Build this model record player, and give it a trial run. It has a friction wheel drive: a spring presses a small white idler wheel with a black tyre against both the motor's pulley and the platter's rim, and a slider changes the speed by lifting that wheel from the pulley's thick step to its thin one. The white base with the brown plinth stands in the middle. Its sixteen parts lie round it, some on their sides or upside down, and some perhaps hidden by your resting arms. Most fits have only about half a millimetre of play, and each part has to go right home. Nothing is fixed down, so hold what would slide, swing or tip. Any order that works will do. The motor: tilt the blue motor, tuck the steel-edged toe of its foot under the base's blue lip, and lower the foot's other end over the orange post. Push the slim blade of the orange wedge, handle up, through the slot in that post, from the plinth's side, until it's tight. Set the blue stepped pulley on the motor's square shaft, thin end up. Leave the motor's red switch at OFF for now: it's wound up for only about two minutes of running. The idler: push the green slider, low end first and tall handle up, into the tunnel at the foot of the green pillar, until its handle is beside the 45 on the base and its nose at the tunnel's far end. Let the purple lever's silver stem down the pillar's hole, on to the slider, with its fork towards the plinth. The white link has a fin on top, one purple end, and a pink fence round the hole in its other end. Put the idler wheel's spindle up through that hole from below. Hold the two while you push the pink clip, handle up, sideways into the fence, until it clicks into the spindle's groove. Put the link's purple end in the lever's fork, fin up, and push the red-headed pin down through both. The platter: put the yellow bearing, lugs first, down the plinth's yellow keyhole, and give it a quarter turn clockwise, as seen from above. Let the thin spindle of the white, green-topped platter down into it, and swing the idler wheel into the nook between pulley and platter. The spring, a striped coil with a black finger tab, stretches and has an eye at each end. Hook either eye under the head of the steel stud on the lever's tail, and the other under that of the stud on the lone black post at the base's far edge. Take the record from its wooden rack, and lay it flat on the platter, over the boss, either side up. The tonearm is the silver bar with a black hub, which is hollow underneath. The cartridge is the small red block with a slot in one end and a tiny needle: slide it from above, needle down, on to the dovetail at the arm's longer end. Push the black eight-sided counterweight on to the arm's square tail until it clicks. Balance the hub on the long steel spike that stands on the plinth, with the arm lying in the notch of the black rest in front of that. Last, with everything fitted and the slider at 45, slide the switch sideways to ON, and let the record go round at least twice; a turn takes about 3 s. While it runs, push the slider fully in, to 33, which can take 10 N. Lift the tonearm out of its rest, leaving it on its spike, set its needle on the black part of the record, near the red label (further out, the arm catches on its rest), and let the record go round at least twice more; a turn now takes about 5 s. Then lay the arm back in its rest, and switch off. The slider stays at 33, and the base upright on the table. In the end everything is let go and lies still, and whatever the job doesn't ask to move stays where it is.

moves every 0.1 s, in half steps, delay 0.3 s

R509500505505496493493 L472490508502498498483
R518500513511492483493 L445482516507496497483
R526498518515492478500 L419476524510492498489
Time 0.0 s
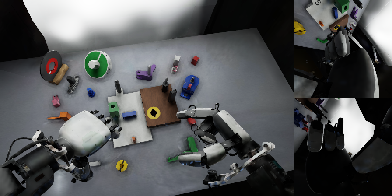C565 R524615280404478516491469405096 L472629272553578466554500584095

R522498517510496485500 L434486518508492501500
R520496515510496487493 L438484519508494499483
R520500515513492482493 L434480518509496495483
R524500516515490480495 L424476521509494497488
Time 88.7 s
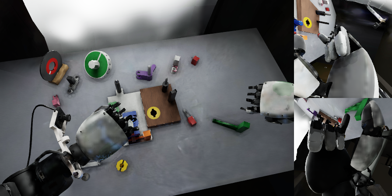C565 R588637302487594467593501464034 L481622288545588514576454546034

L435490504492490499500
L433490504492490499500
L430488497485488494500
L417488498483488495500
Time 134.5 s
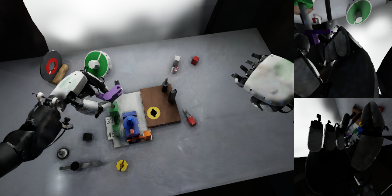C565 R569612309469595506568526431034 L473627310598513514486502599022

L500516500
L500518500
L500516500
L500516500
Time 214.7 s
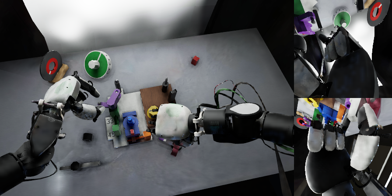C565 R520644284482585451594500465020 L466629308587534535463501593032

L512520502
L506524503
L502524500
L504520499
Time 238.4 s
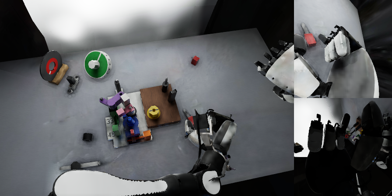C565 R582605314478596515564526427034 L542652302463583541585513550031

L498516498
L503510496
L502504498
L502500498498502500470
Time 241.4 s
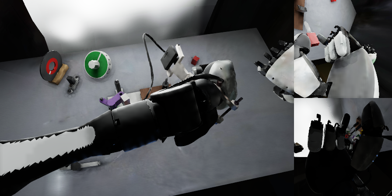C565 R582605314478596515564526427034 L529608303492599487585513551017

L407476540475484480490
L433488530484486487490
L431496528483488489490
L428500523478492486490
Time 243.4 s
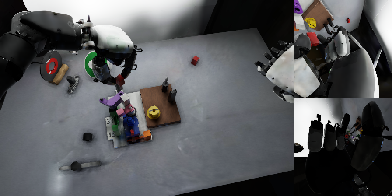C565 R582605314478596515564526427034 L482614319538567436579512560017

L496518499496500499490
L498514500
L498510500
L500504500
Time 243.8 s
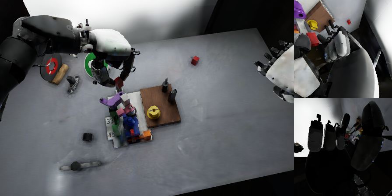C565 R582605314478596515564526427034 L481617319539565435579512560017

hold
hold
hold
L500506498498498498490
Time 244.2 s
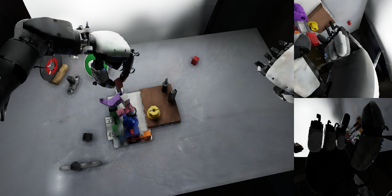C565 R582605314478596515564526427034 L480619319540564435579513560017

L496512497498496498490
L492516499498494498490
L492514499
L494508499
L496502499
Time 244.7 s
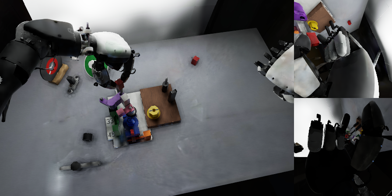C565 R582605314478596515564526427034 L481619319541563434579512561017

hold
hold
L500502500
L502504500
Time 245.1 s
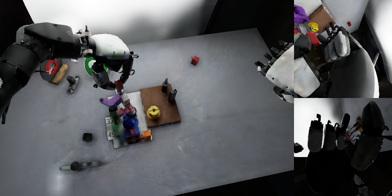C565 R582605314478596515564526427034 L480621319542563435578512562017

L502506500
L500508500
L500508500
L500508500
L500508500
L500508500
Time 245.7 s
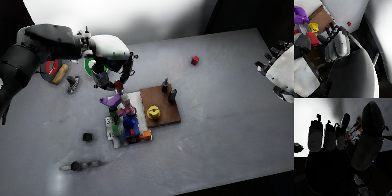C565 R582605314478596515564526427034 L480622319543563435578512562017

L500508500
L500510500
L500510500
L500510500
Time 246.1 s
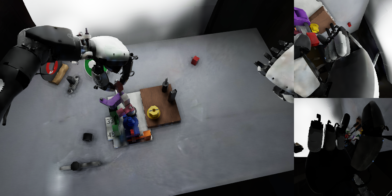C565 R582605314478596515564526427034 L480623319543563435577512562017

L500514500
L498518500
L498518498
L500518498
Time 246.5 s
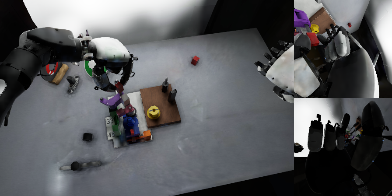C565 R582605314478596515564526427034 L480624319543563435577511562017

L500518498
L500516498
L500516498
L500518500
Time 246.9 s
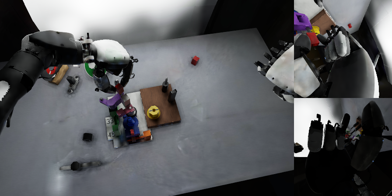C565 R582605314478596515564526427034 L480626319543563435577511562017

L498518500
L500516498
L500512498
L500512498
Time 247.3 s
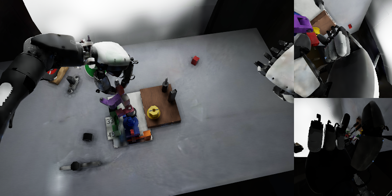C565 R582605314478596515564526427034 L480628319544562435577511562017

L498514498
L500516498
L500500500500500500490
hold
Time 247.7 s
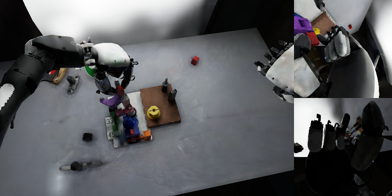C565 R582605314478596515564526427034 L480629319544562435577511563017

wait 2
L496506501
L494508501
L496510499
L496512497
L498512498
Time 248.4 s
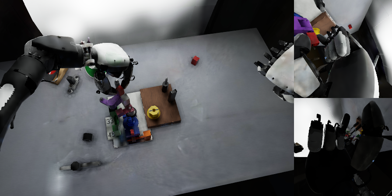C565 R582605314478596515564526427034 L480629319544562435577510563017

L498512498
L498512498
L498510498
L499510496
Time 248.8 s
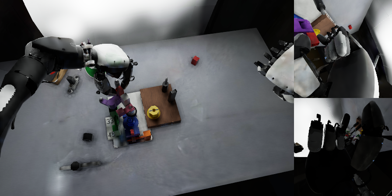C565 R582605314478596515564526427034 L480630319544562436577510563017

L499510496
L499508496
L498508498
L496510497
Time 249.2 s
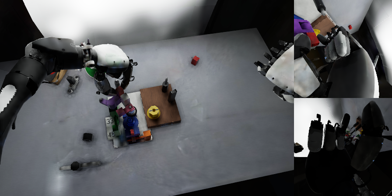C565 R582605314478596515564526427034 L480631319545562436577510563017

L496508497
L498508498
L498508498
L498506498
L500500500500500500490
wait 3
L500502500500500500514
L500500500500500500512
L500500500500500500509
hold
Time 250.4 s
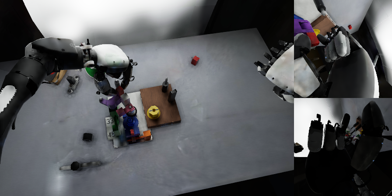C565 R582605314478596515564526427034 L480631319545562436577509563016

L502492500
L502492500
L502492500
L502492500
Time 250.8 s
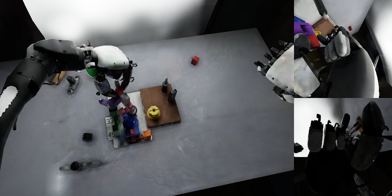C565 R582605314478596515564526427034 L479632319544563436577510563018

L502494500
L502496500
hold
L500482502
L500464502
L499432504502496498505
L499410504505490497505
L495394509507478495507
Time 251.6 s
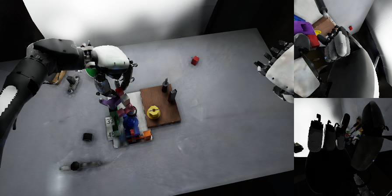C565 R582605314478596515564526427034 L480631318544562435577511563018

L490390513509468493507
L483402516511462492508
L479412517511462492507
L473426518509462493508
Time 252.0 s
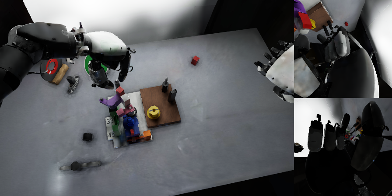C565 R582605314478596515564526427034 L480615319551561439570511570020

L472432522511462492507
L468444525511462492507
L466452527509462491506
L461464530509462493507
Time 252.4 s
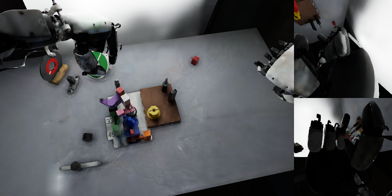C565 R582605314478596515564526427034 L476600322568560458549505587025

L461470532509464493507
L461484532509464493507
L461494532507464493506
L461506528507464493507
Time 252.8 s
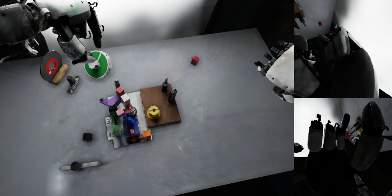C565 R582605314478596515564526427034 L469593328579559481524500597028

L464518527507466495506
L471526520505470497507
L477530517505472497506
L484536514505474497507
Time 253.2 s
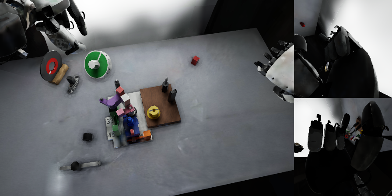C565 R582605314478596515564526427034 L460591335584554506496495600031

L488542512503474496506
L486552510501470496506
L484558510501466496506
L489566506500466498505
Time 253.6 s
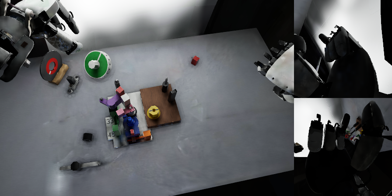C565 R582605314478596515564526427034 L455595339583550525476491597034

L493568505500466498505
L497574504501466496500
L497578504501466496500
L502584502501466496500
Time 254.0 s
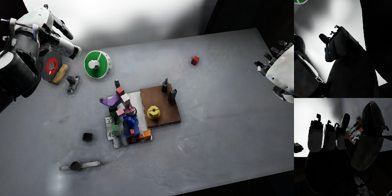C565 R582605314478596515564526427034 L449605342574545550448490585036

L502580502500470498500
L504564501498480500500
L506552499498488500500
L506544501500490498500
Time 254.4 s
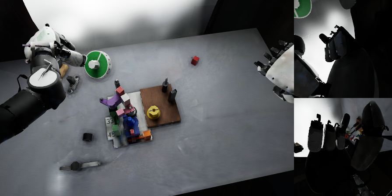C565 R582605314478596515564526427034 L448616343563540566431491571037

L502540500500490500500
L504534499500492502500
L506528501
L506524501500498500500
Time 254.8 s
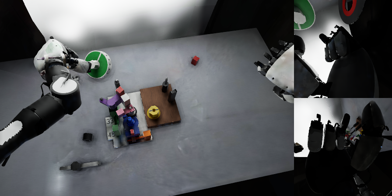C565 R582605314478596515564526427034 L448627343554539575421492561037

L504520501500496498500
L502520498
L502520498500496500500
L502518498
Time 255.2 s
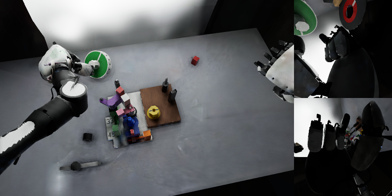C565 R582605314478596515564526427034 L448631344551539577419492558037

L504512501
L504506501
L504504501
L504502501
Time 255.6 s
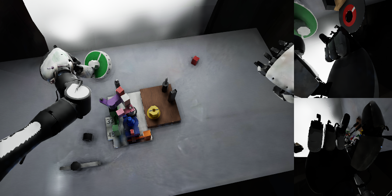C565 R582605314478596515564526427034 L448635343549538578417492555037

L504502501
L504502501
L515506519498500498500
L525508534499498496500
L530508541
L526502530
L518510517
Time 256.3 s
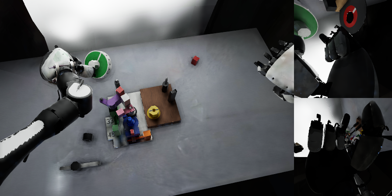C565 R582605314478596515564526427034 L448636345548539579417493555037

L511518510
L505520509500498498500
L501520506
L503518505
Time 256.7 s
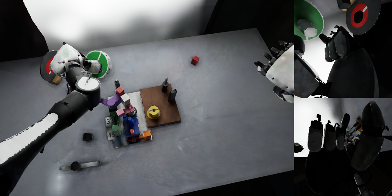C565 R582605314478596515564526427034 L452638350549538579417494555037

L504516503
L502516500
L502516500
L502514500
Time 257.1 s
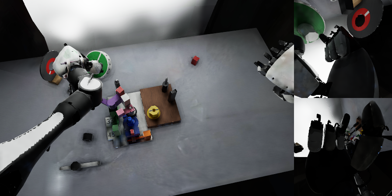C565 R582605314478596515564526427034 L452640351548537579416494554037

L502508500
hold
L502500500500500500460
L502500500500500500460
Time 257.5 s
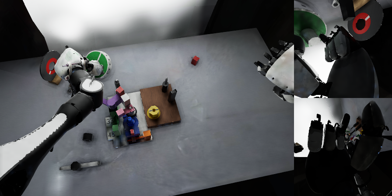C565 R582605314478596515564526427034 L452643351548537579416494554037

L502500500500502500477
L500500500500502500477
L500500500500500500477
hold
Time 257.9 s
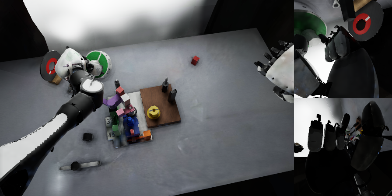C565 R582605314478596515564526427034 L452644351548537579416494554027

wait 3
L500472502
L500446502
L504414501500508502490
L502388502501516506490
L507378497503524509490
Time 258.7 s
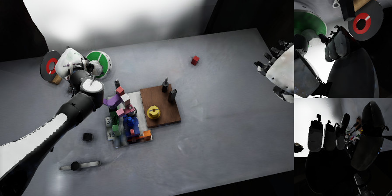C565 R582605314478596515564526427034 L453643351549539578416495555027

L512380490502530510490
L523396481500534512490
L534410477500534510490
L541426472498534510490
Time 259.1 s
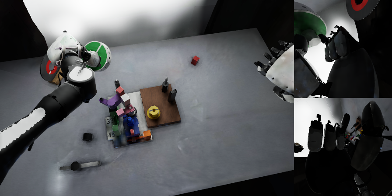C565 R582605314478596515564526427034 L455626349555545570425491565027

L545436468498534512490
L547444469500534512490
L550450467498536512490
L550460465498536512490
